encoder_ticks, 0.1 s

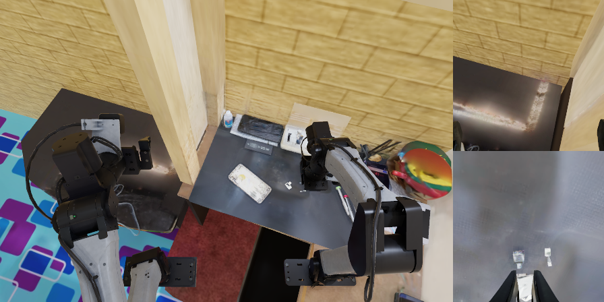R joints 4 91 56 -54 1 94, 263 -217 44, 2 -2 -100, -100 1 -2, 12. L joints 18 52 65 -48 15 9, 274 271 299, 83 -1 -55, 0 -100 1, 98. Camera -12 33 868, 42 1 -91, 0 -100 -1
2091,3080,2685,1431,2059,3122,12,2249,2637,2785,1500,2219,2152,98

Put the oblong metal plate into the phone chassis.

2174,3065,2727,1404,2058,3095,7,2249,2637,2785,1500,2219,2152,98
